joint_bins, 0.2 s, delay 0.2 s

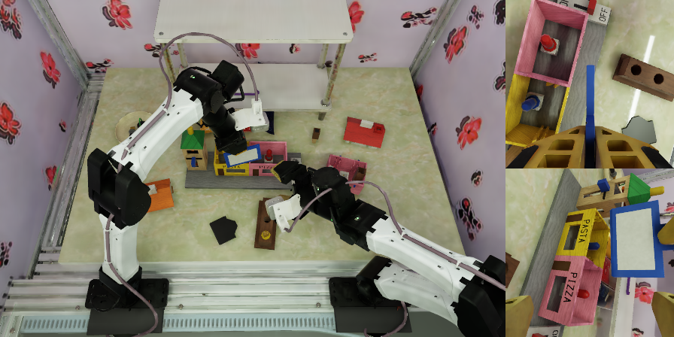R joints 42 55 27 1 -6 -81, 231 -75 166, 58 66 -47, 45 22 87, 79. L joints -36 113 114 -77 20 39, 318 19 203, -1 -39 -92, -97 -23 11, 5. Camera -166 -4 952, 49 -1 -87, -1 -100 0

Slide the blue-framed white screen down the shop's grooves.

128 128 128 128 128 128 218 132 137 142 124 124 146 0
